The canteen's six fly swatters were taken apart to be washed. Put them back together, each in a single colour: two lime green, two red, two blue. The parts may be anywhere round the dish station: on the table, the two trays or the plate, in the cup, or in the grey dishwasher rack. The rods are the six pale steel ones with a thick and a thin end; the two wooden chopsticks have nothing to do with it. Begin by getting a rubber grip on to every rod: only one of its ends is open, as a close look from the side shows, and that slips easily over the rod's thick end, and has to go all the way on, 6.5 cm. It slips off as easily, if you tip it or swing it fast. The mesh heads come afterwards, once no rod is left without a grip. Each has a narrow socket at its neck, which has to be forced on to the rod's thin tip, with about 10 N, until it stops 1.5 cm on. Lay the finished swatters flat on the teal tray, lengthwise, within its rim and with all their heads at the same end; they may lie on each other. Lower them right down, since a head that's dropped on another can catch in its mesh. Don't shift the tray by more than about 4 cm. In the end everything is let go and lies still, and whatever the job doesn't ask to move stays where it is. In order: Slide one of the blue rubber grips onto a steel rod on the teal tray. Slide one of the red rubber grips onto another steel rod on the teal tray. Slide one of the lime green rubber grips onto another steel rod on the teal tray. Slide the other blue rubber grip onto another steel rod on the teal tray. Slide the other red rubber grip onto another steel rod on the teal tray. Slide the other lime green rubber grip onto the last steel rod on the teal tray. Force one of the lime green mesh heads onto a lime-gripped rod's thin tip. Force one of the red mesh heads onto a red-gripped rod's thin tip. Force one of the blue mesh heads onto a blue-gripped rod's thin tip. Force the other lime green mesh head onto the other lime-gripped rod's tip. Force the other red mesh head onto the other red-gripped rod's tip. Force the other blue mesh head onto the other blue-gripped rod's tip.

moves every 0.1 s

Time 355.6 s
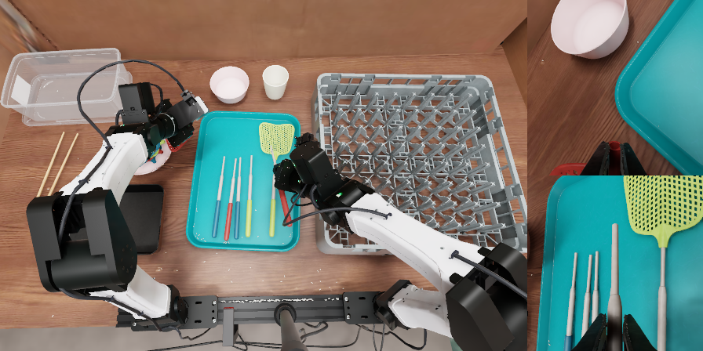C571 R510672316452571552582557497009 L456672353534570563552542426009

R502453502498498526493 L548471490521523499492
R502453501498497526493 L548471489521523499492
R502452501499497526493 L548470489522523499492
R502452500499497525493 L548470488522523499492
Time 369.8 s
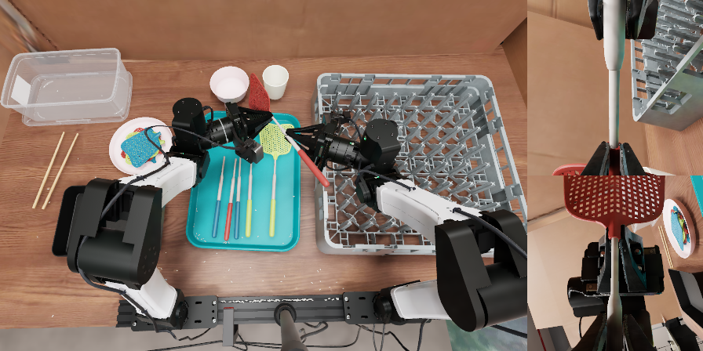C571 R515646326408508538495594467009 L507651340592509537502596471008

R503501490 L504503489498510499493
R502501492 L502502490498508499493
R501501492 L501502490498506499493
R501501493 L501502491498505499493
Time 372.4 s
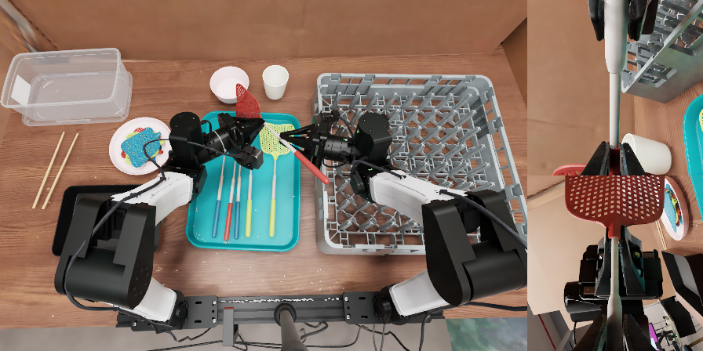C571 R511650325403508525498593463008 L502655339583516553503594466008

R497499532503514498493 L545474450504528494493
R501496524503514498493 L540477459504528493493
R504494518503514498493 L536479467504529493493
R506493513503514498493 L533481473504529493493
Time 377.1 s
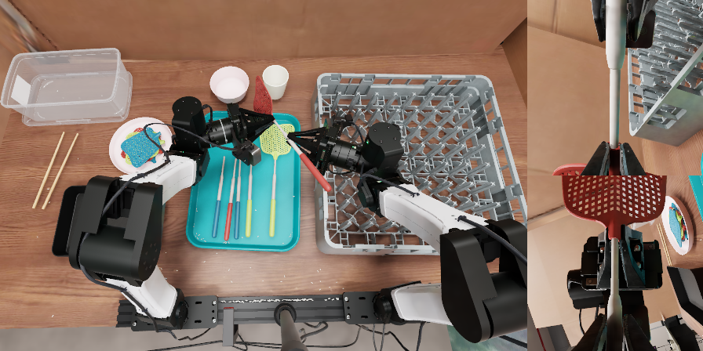C571 R515646324408509537495594466009 L508651338595508530502595469008

R517513535498520496493 L532485428501537495493
R517513535498520496493 L532486428501537495493
R517513535498520496493 L532485428501537495493
R517513535498520496493 L532485428501537495493
R517513535498520496493 L532485428501537495493
R500500500500500500493 L500500500500500500493
hold
R501501502 L503499496
R501501502 L503499496
R501501501 L502500498500501500493
R500500500500500500493 L501500500
R500500499 L500501501500499500493
R500500498500499500493 L500501502
R499501498
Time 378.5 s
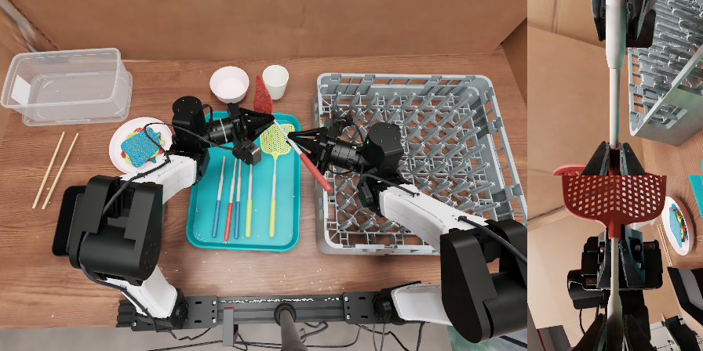C571 R515646324408509537495594466009 L508651338595508530502595470008

R499501498 L500502501
R500501498 L500502501
R500501498 L500502501
R499501498 L499502501
R499501498 L499502501
R500501498 L500502501
R500501498
R499501498
R499501498 L499502501
R500501498
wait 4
L502500498500501500493
L504499496500502500493
L503499496500502500523
L503499496500502500523
L501499498500501500515
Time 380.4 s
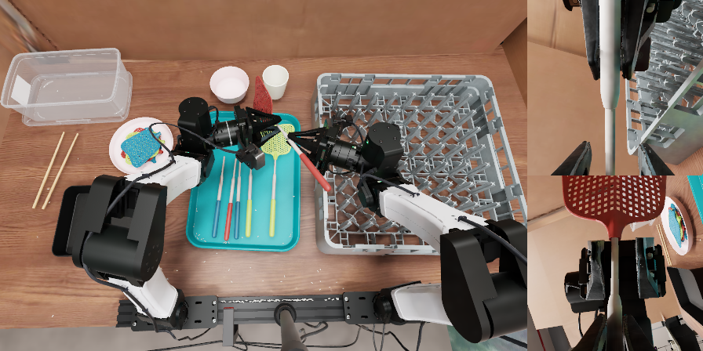C571 R515646324408509537495594466009 L512650334597507523500595469030

L490500509500495500500
L474500509500492501500
L464499503500493501500
R497505499503500492493 L455500498498493501500
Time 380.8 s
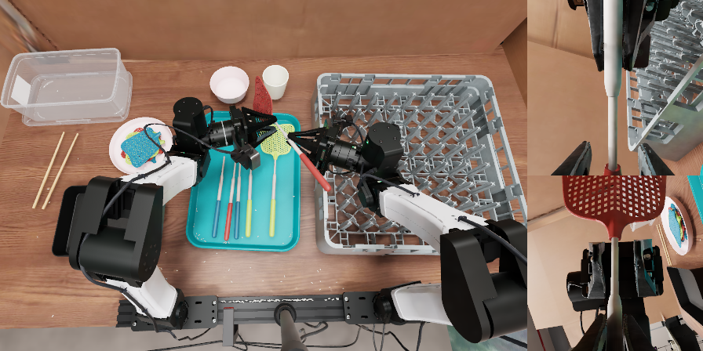C571 R515648323408511537496593463008 L508650334597507524501595469030

R495511498505501485493 L454499492498493502500
R492505500513501480493 L456503496493490504492
R492489506523501478493 L457506501489486506492
R492484510527501477493 L458508507488482508500
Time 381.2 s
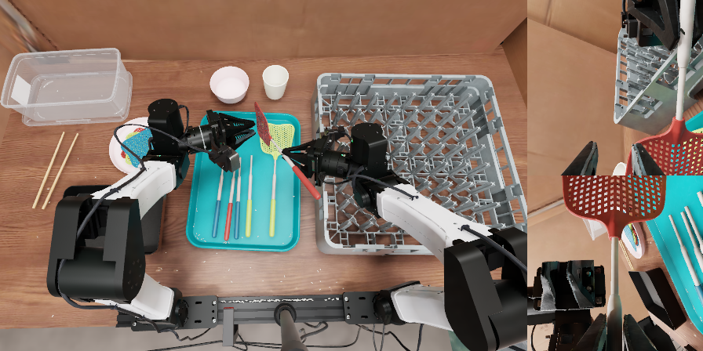C571 R513658319412533534517589457009 L496651333594514530501590456023

R493486512527502476493 L457510511488480509500
R494490512526502475493 L456511514488479511500
R495491513524503475493 L455510517488478512500
R496491514524503475493 L455505520490478512500
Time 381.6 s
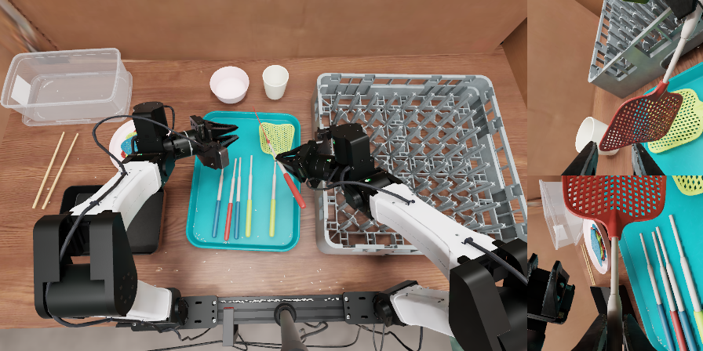C571 R510663318422551537541586469008 L485657334587529540502578438023

R496490515523503475493 L454503521491478513500
R497490515522503475493 L453505519489478513500
R497490516521503475493 L452506518488478513500
R497491516520503475493 L451505518488478513500
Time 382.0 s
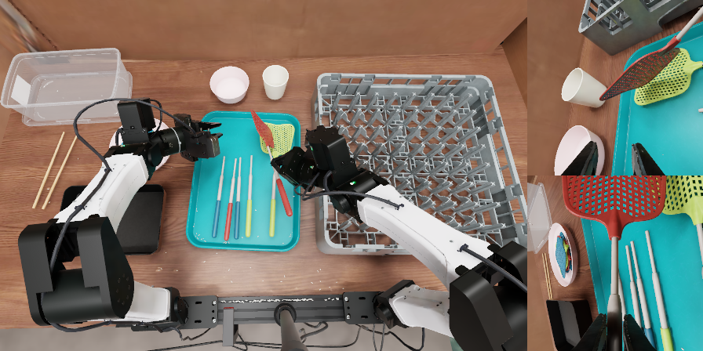C571 R508667317437565543563575479008 L475660337575545548507567426023

R497493516520504475493 L450505517487478513500
R498498516518504474493 L450508516486478513500
R499502515517505473493 L450511515484478512500
R499503515516505473493 L449516514483477512500
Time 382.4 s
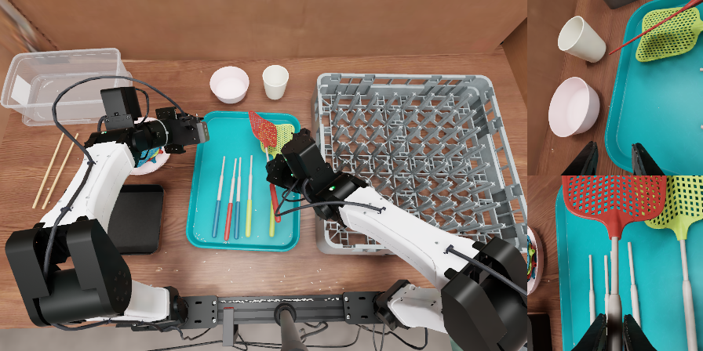C571 R505671316455574551581558487008 L464660341561560552514556418023

R499501515516505474493 L448520513481477512500
R499499515516505474493 L448521512480477512500
R499499515516505474493 L448519512481477512500
R498498515517505474493 L447519511481477512500
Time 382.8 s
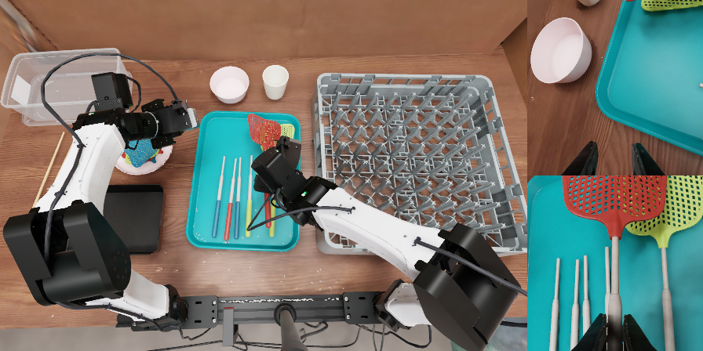C571 R503677316476578558593535491008 L453664344546575548525540412023

R498498514517505475493 L447519509481477512500
R498499514516505474493 L446519509480477512500
R498499513516505474493 L446519507480477512500
R498502514515504479493 L446518507481478513500
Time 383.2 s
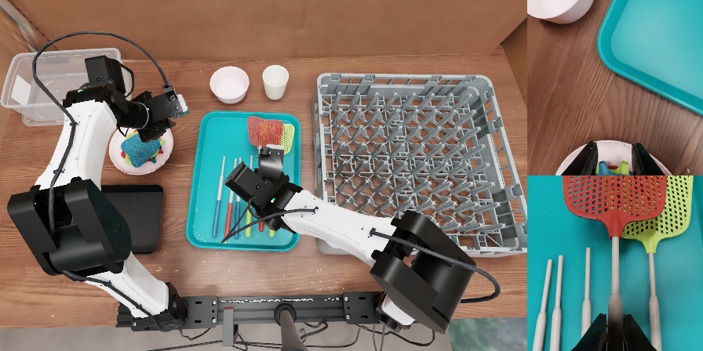C571 R502682316498576565599509493008 L442668348531587538538525411023

R499505513514503484493 L447519506481478513500
R501508513511503490493 L451522505481478513500
R499510512509502495493 L455525503480477513500
R499512510507501497493 L463531501480477513500
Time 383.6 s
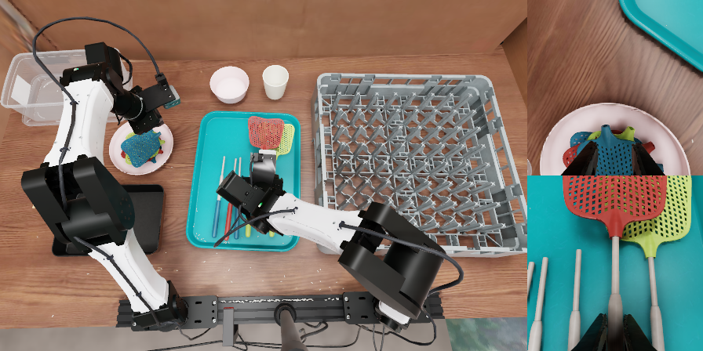C571 R501688318504571570600502492008 L432673351517596524553512416023

R502517506505501497493 L469534500480478513500
R507518501503500495493 L476526497486483510500
R509516499502499495493 L481516497492489508500
R506510500503499496493 L487506496495494506500
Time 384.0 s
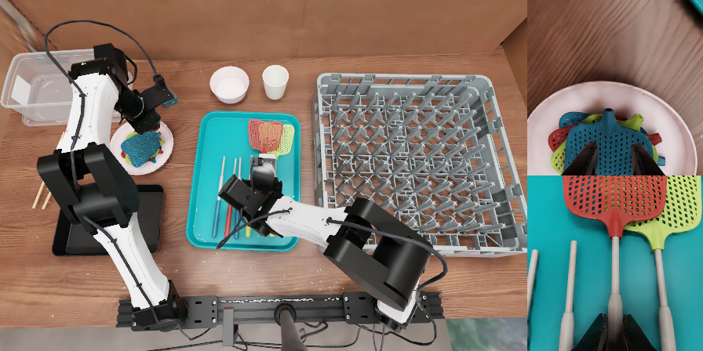C571 R501694318504570571600502492008 L427679351508599514564506423023

R505508502503500496493 L489503497497497505500
R505508502502500496493 L490506496496498505500
R505507501502500496493 L491508495496498504500
R505505501502500497493 L493507495496499503500
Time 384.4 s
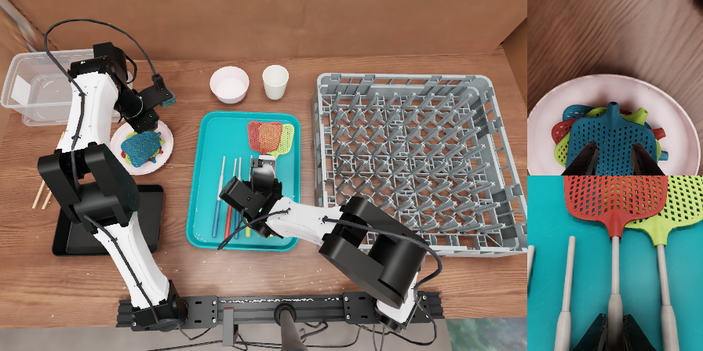C571 R501696319504570571600502493008 L425680351505599512565506425023

R505504501502500496493 L495504497498499502500
R505503501502500496493 L496501499
R505503501502501496493 L498499500
R505503501502501496517
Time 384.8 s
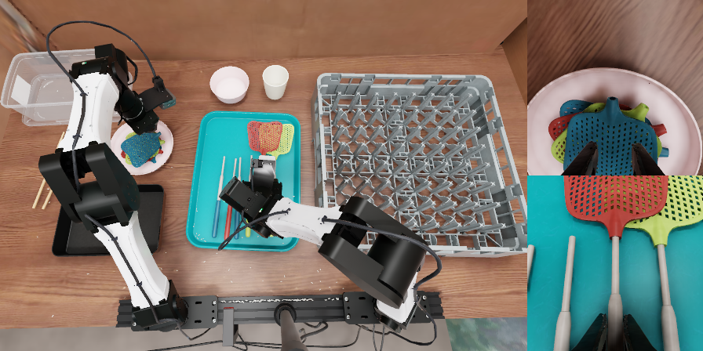C571 R501696319504570572600501493010 L425681350503599511566506425023

R505502501502501497517
R504501501501500497512
R502498501
R501498502
